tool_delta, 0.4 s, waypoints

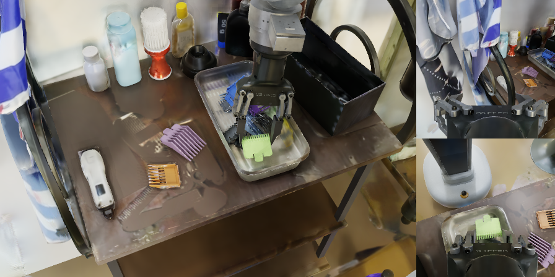R 84 640 463, -8 95 -32, -100 -9 -3, 51. L -289 468 200, 3 56 83, 100 3 -6, 102. Camera 703, 0 81 59, 100 0 0

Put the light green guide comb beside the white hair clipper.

R507504476500499501470
